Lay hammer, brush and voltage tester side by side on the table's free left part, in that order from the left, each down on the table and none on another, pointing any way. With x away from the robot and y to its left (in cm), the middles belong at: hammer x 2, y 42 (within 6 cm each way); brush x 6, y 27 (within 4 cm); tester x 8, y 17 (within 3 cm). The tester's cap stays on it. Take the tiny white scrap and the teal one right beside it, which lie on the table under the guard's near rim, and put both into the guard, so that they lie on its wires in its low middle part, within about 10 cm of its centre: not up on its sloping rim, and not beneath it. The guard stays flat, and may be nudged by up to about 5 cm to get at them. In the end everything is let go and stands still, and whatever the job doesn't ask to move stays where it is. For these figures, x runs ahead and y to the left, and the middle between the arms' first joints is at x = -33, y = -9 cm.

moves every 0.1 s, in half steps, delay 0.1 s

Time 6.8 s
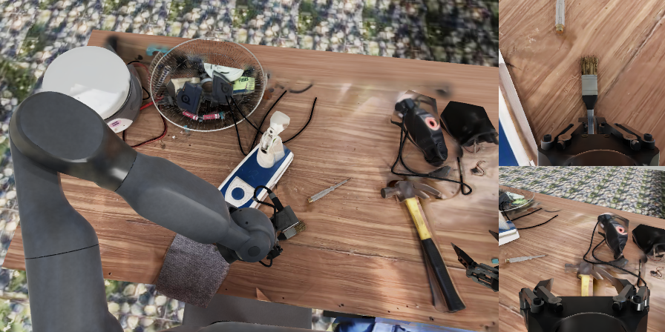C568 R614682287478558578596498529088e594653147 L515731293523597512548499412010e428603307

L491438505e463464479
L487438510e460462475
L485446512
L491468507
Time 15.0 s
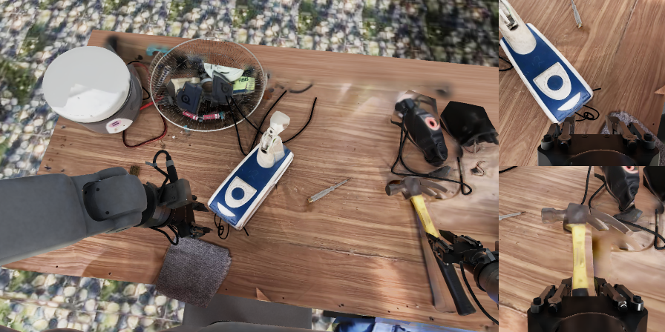C568 R613717297488578561598500520031e617629166 L475700300540591510524500403045e392568256

hold
hold
hold
R490500499500496500490
R481498496500490500490
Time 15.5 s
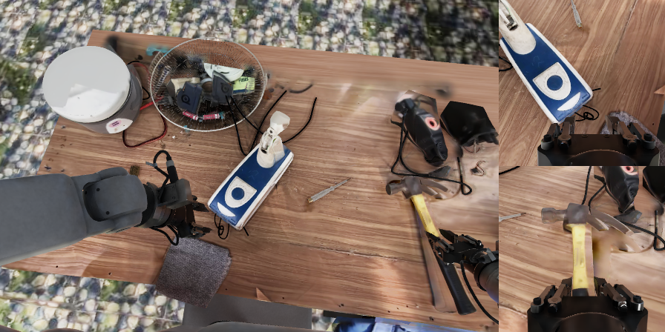C568 R613717297487578561598500521031e617629166 L476701300540591510524500403045e392568256

R461498491498480500490
R446498487498474500490
R423498484500466500490
R409498480500460500490
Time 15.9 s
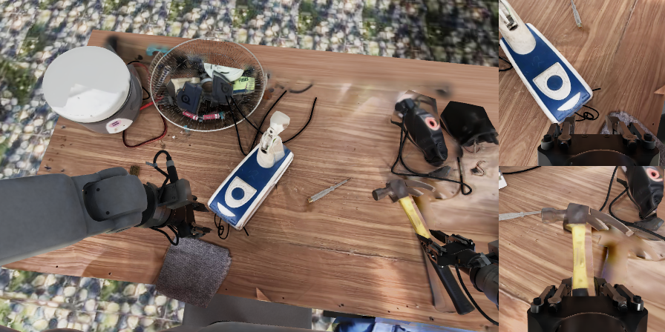C568 R603716295477578558593499538031e617628167 L476701300540591510524500403045e392568256

R396498477498454500490
R392496478498450500490
R394498475500450500490e515518524
R396500475500450500490e518526528
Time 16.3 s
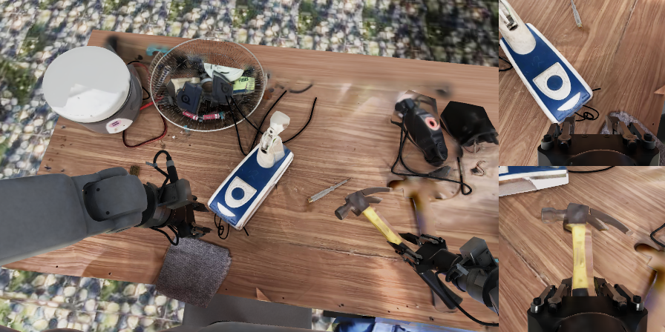C568 R582715291459578546574499567031e620627171 L476701300540591510524500403045e392568256

R396502477500452500490
R394506477500450500490
R396512473498450500490
R400514473496450501490
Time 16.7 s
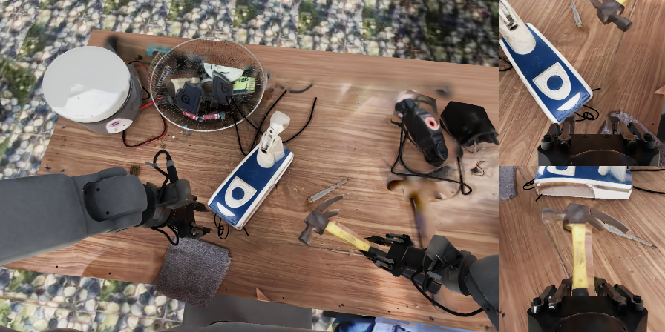C568 R562715287445578530546498589031e625630182 L476701300540591510524500403045e392568256

R406520474496454501490e531512585
R412526473498458500490e526512589
R424532478498466502490
R435538480498472500490
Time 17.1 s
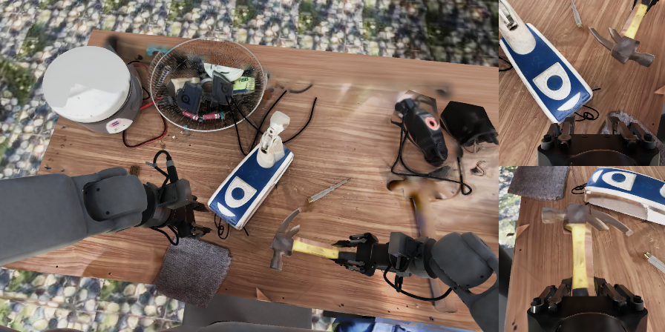C568 R544719283438578512518498598031e631631198 L476701300540591510524500403045e392568256

R457546483496484499490
R470546486498490500490
R484542488
R493536489
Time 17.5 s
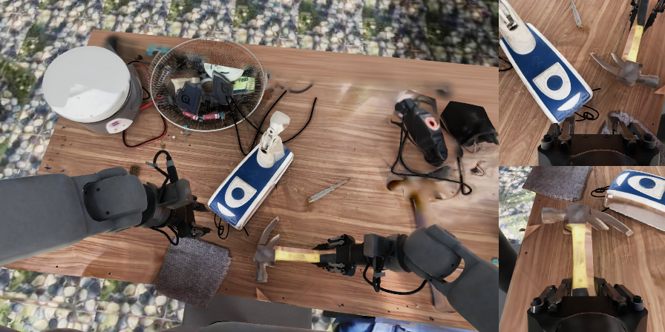C568 R537727282438578507509498600031e632631209 L476701300540591510524500403045e392568256

R497524492
R499516494
R499510494498500500521
R501508494498500498521
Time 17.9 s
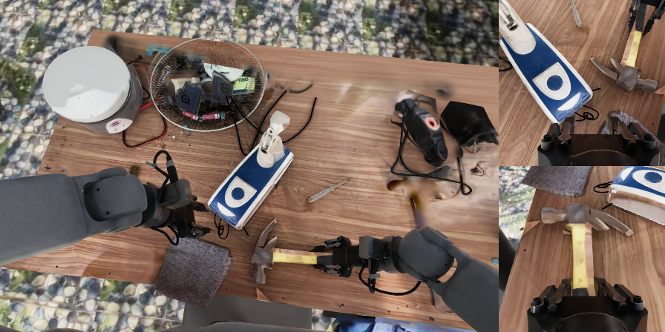C568 R537729282437578507509498600032e633631212 L476701300540591510524500403045e392568256

R501508494496500499519
R503508492496502499506
R503508494
R505508495
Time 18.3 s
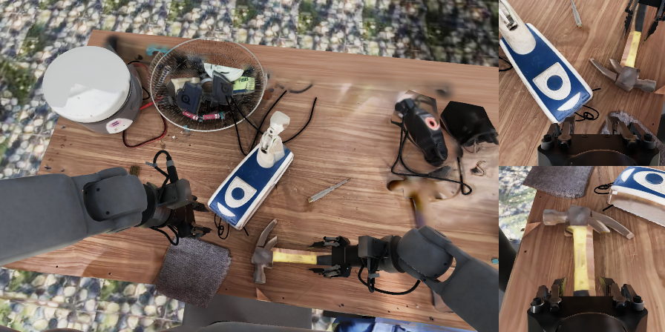C568 R537729282438578507509499600051e633631212 L476701300540591510524500403045e392568256

R501506494
R501506494
R501504496
hold
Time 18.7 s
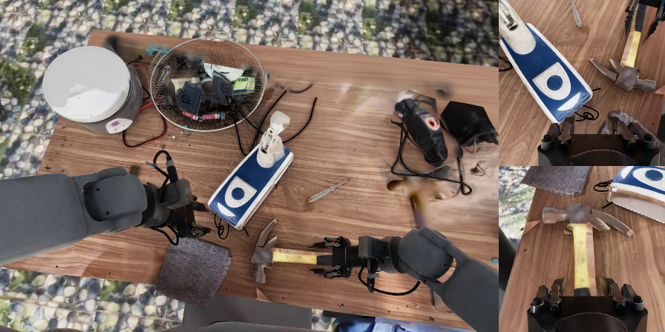C568 R537730281438578506509500600051e633631212 L476701300540591510524500403045e393568256

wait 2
R500490500 L510502497
R500482500 L521504493500502500500
R502470516502494500500 L543510486500508500500
R506464528502490500500 L558514482500510500500
